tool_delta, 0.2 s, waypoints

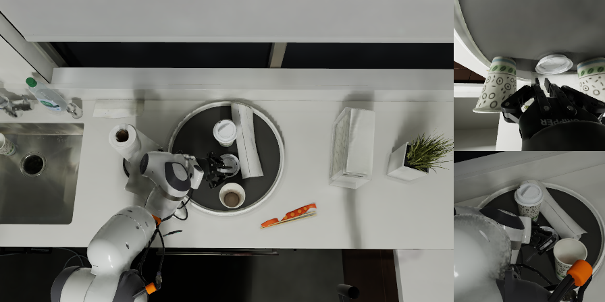R 3 1308 308, 77 64 8, -10 0 100, 21. Camera 1389, 0 96 28, 100 0 0

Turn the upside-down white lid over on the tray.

R514489507500501500499
